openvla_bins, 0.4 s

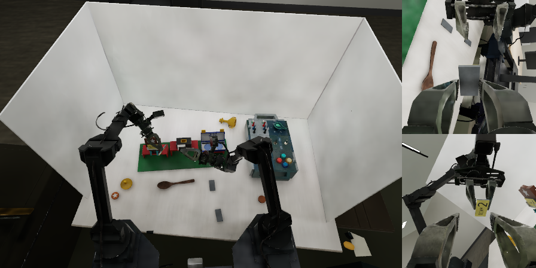R -82 72 981, -92 -35 -18, -20 3 98, 47. L -178 62 983, 61 78 9, 22 -6 -97, 27. Camera 1059, 1 -57 -82

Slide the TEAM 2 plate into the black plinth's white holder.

117 131 135 124 127 129 176 129 129 128 127 129 129 0
